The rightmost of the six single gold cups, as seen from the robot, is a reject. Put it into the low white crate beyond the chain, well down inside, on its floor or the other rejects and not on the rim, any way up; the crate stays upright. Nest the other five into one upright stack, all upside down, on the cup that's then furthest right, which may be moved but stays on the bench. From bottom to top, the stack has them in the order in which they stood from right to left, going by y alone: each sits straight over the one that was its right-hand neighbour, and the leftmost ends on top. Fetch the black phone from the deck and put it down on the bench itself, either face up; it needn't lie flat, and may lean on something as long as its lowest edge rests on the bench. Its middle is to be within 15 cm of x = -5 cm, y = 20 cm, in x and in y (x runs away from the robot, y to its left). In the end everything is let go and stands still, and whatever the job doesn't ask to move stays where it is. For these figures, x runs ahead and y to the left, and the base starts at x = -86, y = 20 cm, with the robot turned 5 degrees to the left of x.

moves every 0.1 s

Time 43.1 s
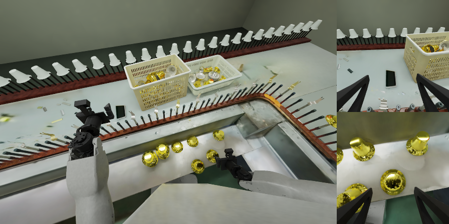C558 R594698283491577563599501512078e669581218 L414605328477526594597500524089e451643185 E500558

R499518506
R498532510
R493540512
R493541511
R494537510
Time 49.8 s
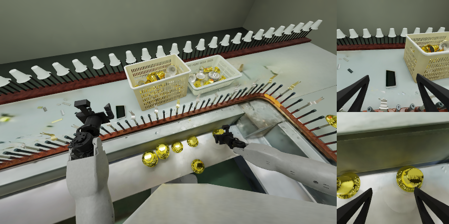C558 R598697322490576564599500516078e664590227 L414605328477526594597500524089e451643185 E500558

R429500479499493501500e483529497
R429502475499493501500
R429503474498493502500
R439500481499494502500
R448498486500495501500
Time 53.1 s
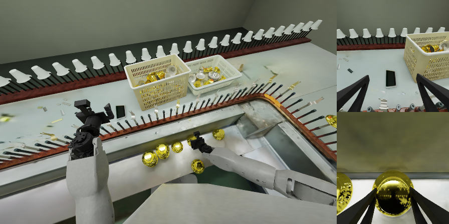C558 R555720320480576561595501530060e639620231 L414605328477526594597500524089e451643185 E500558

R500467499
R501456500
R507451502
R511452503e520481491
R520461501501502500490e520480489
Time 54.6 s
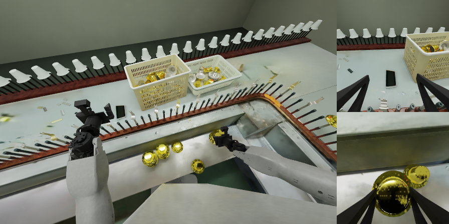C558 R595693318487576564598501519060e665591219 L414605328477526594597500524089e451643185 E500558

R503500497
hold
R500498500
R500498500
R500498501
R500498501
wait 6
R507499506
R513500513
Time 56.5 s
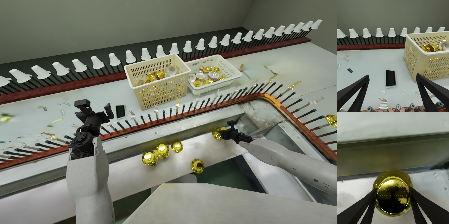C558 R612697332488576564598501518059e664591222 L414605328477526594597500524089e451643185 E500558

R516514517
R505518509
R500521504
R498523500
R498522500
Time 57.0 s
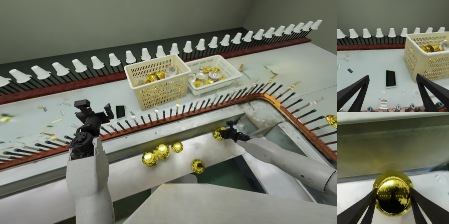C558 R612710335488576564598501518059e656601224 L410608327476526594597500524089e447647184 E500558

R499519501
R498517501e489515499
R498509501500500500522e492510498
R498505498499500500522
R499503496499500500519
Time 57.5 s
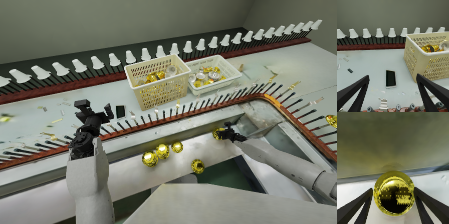C558 R611715336488576564598501518077e653606224 L410608327476526594597500524089e447647184 E500558

R499501498
R500493495
R501485491
R503473484
R508464482
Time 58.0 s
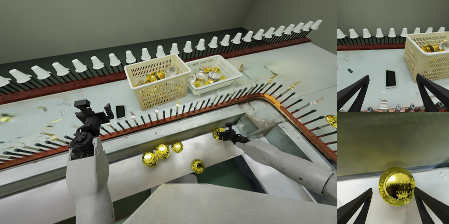C558 R610710331487576563598502518078e657601222 L410608327476526594597500524089e447647184 E500558

R506463479
R503467476
R491478472
R482487470
R470496464
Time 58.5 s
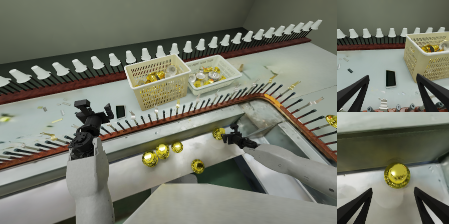C558 R610697322489576564598500517078e664589217 L410608327476526594597500524089e447647184 E500558

R461502456499500501500
R455504451
R453504451499501501500e494513482
R451503452e491517480
R449504448
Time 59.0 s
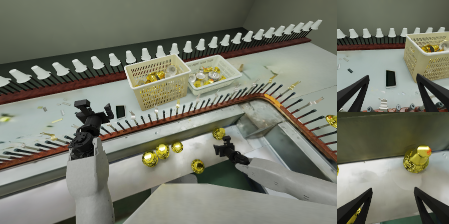C558 R589698299491576565599499515078e662593209 L410608327476526594597500524089e447647184 E500558

R448505445498501502500
R450504448
R451502454
R452501455500501501500
R458501461e480524473
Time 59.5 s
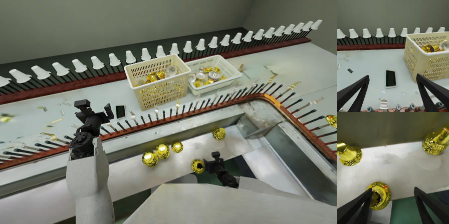C558 R567700276492576564599499514078e656603201 L410608327476526594597500524089e447647184 E500558

R463501465e480521471
R474502473
R481502478498501501500
R490500490
R497497499e496501493
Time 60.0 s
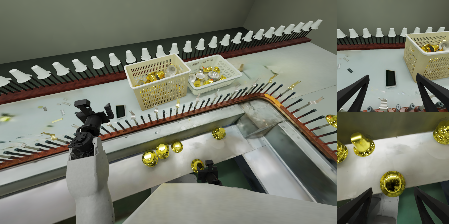C558 R557701266491577563599501513078e650609193 L410608327476526594597500524089e447647184 E500558

R500498501e498500494
hold
R497500496
R498499498
hold
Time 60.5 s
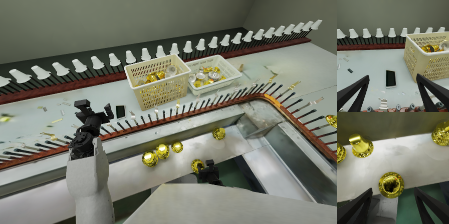C558 R558701266492577563599501513078e649610192 L410608327476526594597500524089e447647184 E500558

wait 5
R499508502
R497518503
R497533506
R496540509e474524487
R497541508e473524485
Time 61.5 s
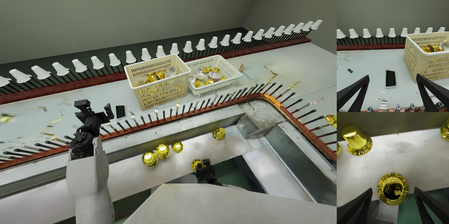C558 R556713270491576564599501513078e643616190 L410608327476526594597500524089e447647184 E500558

R497539502
R496532496
R500523502
R502511505501501500460
R502503505502501500460e494502493
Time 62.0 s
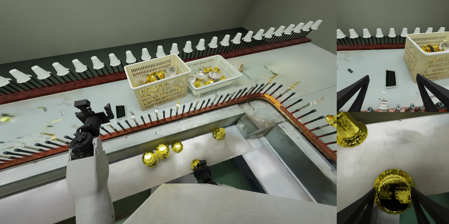C558 R555725270491577564599501513063e636622188 L410608327476526594597500524089e447647184 E500558

R503500502501500500470e495500491
R501501498500500500477
R500502495499500500477
R500501498499500499477
R501490500
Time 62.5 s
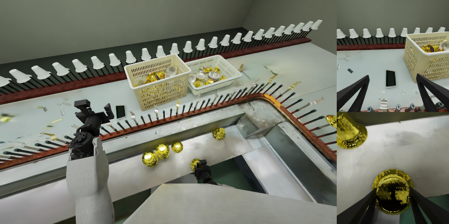C558 R555725270491576564599501513059e635622185 L410608327476526594597500524089e447647184 E500558

R502481501
R500463501e510486488
R503452501e514481485
R504449501
R504453500
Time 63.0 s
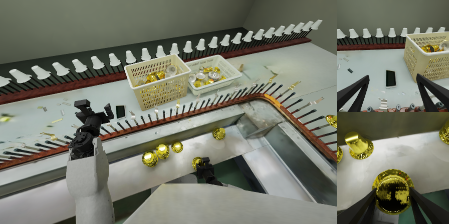C558 R555707271491577563599501512059e640617183 L410608327476526594597500524089e447647184 E500558

R514463513
R520470525e511487498
R529481539502501500490e507492502
R533489542
R533494545
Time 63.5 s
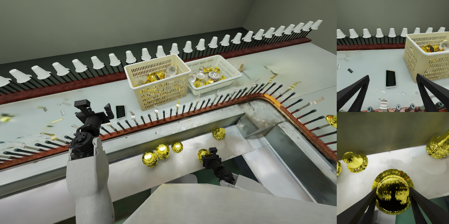C558 R565697285490577563599503512059e645612185 L410608327476526594597500524089e447647184 E500558

R543493556500501498490
R547489564502502498490e506499523
R542490561e503501521
R536494549
R529496540500501499490
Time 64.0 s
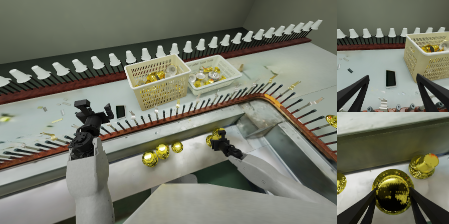C558 R584694312492577564599502510059e649612196 L410608327476526594597500524089e447647184 E500558

R522494531
R517494524
R509496513
R505497505
R501497501
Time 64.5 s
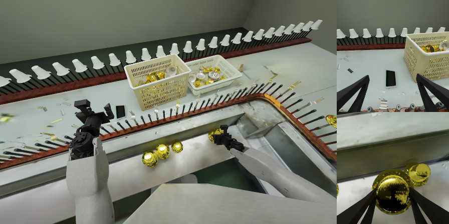C558 R589693319493576565600501510059e649612200 L410608327476526594597500524089e447647184 E500558

R501498500
R502498501
R502498501
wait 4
R507500505
R515501510
R530502520
R540502529
R543502532
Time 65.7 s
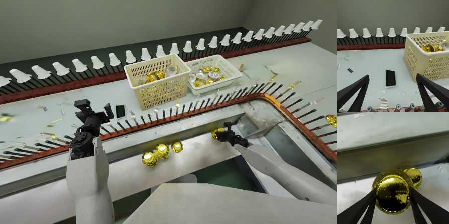C558 R600695327492576564599502510059e650611203 L410608327476526594597500524089e447647184 E500558

R541502530
R529508521
R520512515
R510517509
R501521504e487515502
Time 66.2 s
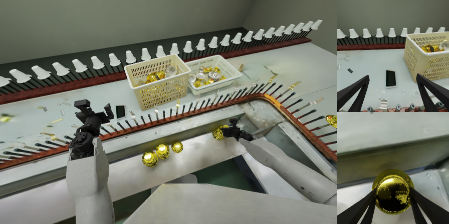C558 R613701335494576565600500510059e650611208 L410608327476526594597500524089e447647184 E500558

R496523501e485517500
R496523500
R498520501
R499516502
R499508503500501500522
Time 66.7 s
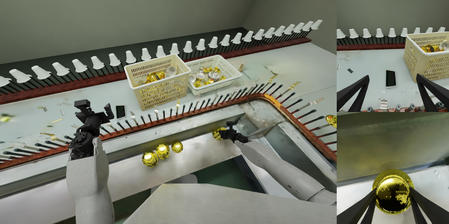C558 R612711334493576564600501510060e645617209 L410608327476526594597500524089e447647184 E500558

R498502502500500500522
R498499502500500501519
R499499501500500500505
R499492496
R500484492
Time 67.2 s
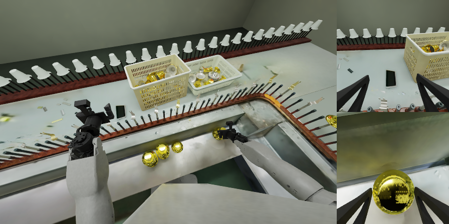C558 R612711335494576564600501509079e645618209 L410608327476526594597500524089e447647184 E500558

R498472484
R504464479
R500465478
R494472478500498499500
R481483480499497500500
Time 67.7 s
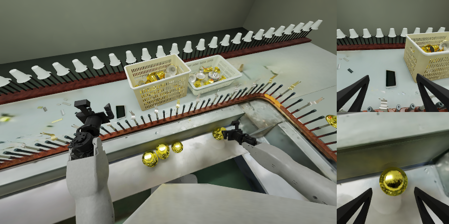C558 R612695328494576565600500509079e654606203 L410608327476526594597500524089e447647184 E500558

R470491481499496501500e499499488
R457499482499495501500e490511489
R446505481500494501500
R436506480500493502500
R433503483500493501500
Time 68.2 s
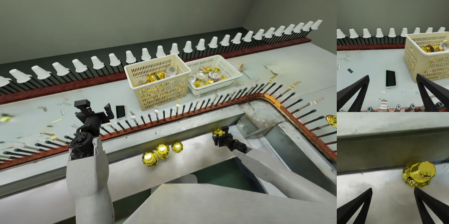C558 R592696318488577563598500519079e650610198 L410608327476526594597500524089e447647184 E500558

R434501486501493501500
R433500487501492502500
R434502485500493501500e470528495
R435501486500493501500e467529495
R431502485501493502500
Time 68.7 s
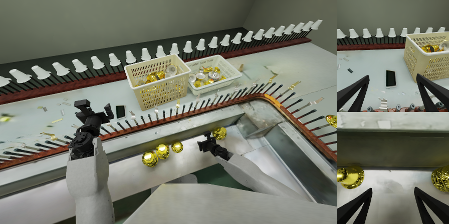C558 R562698310481577561595499531079e638623197 L410608327476526594597500524089e447647184 E500558

R431503483500493502500
R435501485500493501500
R436499488501493501500
R445499491501495501500
R452500492501496501500e470517500
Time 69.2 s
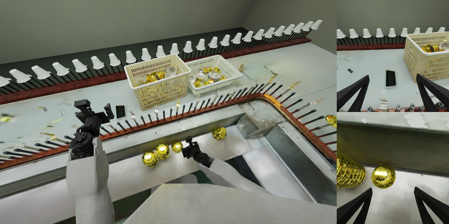C558 R528700300471576558590501543079e623634198 L410608327476526594597500524089e447647184 E500558

R467501494500497500500
R476500495500497501500
R488498499
R498499501
hold
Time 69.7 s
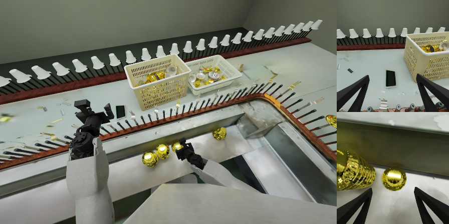C558 R520701298469576557589502546079e617638198 L410608327476526594597500524089e447647184 E500558

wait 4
R499506504
R498512507
R496523512
R491528513
R491528512
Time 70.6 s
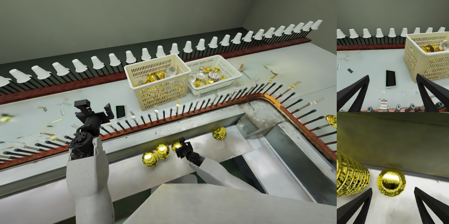C558 R520711303470576557589501546079e614640202 L410608327476526594597500524089e447647184 E500558

R493523511
R495519509
R495518507
R494517506
R494517506
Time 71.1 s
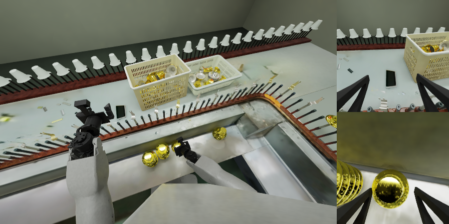C558 R518721307470576557589501546079e609642206 L410608327476526594597500524089e447647184 E500558

R495515505e486504502
R495512504e487504501
R495506501500501500460
R497502499500501500460
R498500499500500500469
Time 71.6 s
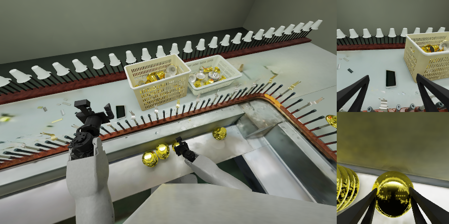C558 R517725309470576558589501546059e605644206 L410608327476526594597500524089e447647184 E500558

R499500499500500500478
R499500498499500500478
R499500498499500500478
R498491498
R499482499
R499466499
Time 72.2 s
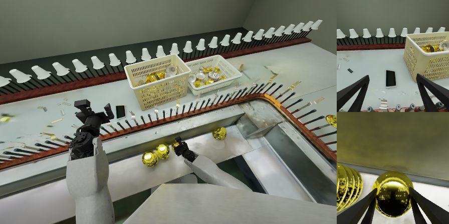C558 R515721308470577557589501546059e605644206 L410608327476526594597500524089e447647184 E500558

R500454500
R503447501
R503445500
R509453499501501501490
R516462500
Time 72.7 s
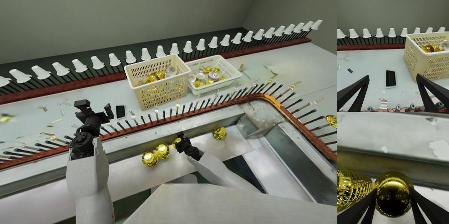C558 R517697309470576558589501545059e612641203 L410608327476526594597500524089e447647184 E500558

R529475501500503500490
R540484503499504499490
R553490505500506499490
R560494504500506499490
R565496504499506499490
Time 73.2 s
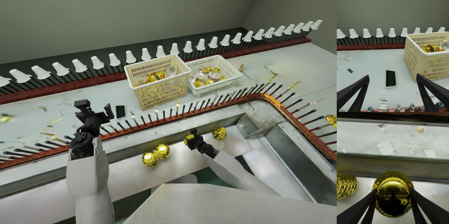C558 R541692313476576560593501536059e624634198 L410608327476526594597500524089e447647184 E500558

R565496503499506500490
R565495505500507500490
R565496504500507499490
R563497503499506499490
R563497503499506499490
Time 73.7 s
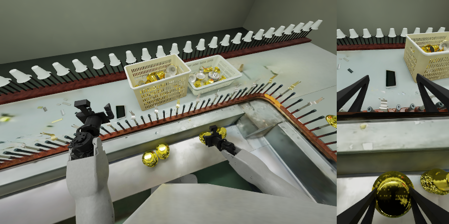C558 R572689317483576563597501524059e638622194 L410608327476526594597500524089e447647184 E500558

R556497503499505499490
R547499502499505499490
R532499501499503500490e508488494
R521499499499502500490
R508500497
